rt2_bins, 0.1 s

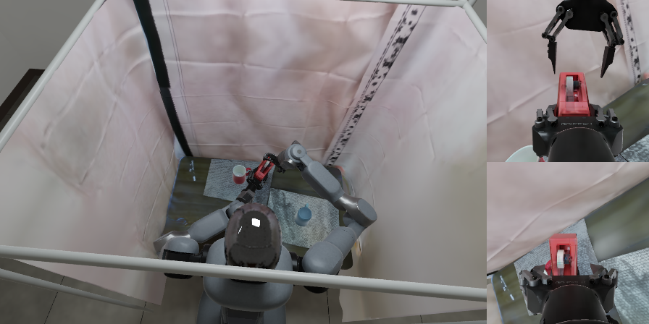R 576 -83 214, 34 28 -90, -40 -82 -41, 90. L 572 -48 161, 91 -39 -16, -42 -84 -33, 62. Camera -187 18 1431, 53 3 -85, 8 -100 2

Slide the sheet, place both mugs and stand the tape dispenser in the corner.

0 122 123 132 132 124 128 30 128 138 127 126 130 131 201
